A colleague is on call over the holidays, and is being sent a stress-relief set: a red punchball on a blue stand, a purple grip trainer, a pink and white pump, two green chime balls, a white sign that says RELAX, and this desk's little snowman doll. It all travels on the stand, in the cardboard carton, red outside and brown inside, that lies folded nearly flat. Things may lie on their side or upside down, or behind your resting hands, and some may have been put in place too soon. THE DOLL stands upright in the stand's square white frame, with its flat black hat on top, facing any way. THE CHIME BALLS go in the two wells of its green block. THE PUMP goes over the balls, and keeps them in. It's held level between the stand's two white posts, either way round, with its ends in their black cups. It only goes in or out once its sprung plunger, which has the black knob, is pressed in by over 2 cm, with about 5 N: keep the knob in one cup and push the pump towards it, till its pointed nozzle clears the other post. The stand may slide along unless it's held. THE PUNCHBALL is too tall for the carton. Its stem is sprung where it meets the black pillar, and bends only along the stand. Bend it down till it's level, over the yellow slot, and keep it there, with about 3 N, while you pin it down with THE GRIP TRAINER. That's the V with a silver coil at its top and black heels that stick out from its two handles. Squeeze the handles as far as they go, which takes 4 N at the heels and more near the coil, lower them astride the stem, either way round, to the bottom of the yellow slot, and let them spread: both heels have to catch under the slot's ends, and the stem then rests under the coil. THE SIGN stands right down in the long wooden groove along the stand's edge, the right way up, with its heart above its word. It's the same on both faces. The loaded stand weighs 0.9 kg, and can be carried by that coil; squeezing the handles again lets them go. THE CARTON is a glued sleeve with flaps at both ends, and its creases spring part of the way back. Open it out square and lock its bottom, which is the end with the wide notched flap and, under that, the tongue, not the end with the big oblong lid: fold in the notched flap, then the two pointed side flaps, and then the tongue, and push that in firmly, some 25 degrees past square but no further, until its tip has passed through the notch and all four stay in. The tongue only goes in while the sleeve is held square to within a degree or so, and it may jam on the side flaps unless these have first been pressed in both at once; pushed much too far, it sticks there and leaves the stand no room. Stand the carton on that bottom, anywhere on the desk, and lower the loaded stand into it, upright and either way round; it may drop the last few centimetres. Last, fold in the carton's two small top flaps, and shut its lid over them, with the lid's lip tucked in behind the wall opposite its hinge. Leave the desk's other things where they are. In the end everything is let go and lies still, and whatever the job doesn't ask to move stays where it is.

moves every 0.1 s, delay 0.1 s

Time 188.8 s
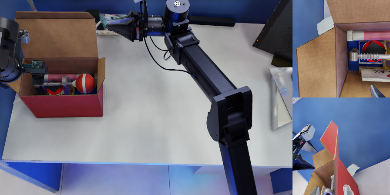C565 R480652377400498495495554584027 L424667343483592535599516505087

R478505499 L529497503505501494500
R479504501 L537498502504501489500
R479504501 L538501501502501486500
R486504500499499499483 L534512501501500488500
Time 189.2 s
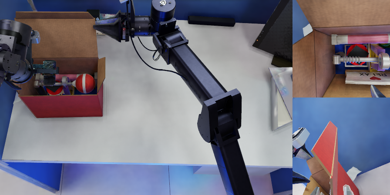C565 R473653377400499496496554584027 L434667344492591540600507505087

R493505499499499499483 L531521501500500492500
R499504500500499499491 L523526501500501494500
R501503501 L515527501500501495500
R501503501 L509517500500501496500
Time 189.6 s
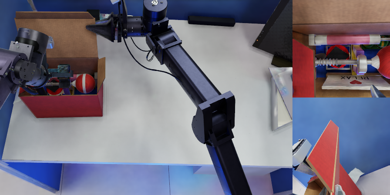C565 R470653376400499495495555583011 L441675345495591541600503506087

R501504500 L506506500500501497500
R500503500 L511488497501501497500
R500502500 L515474494501501497500
L517465493502501498500
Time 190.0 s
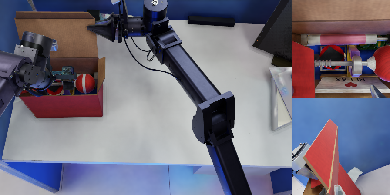C565 R470654376400500494495555583011 L444672345497591542600500505087

L521470494
L526476496499500500500
L527481498497499500500
L529487499496499500500
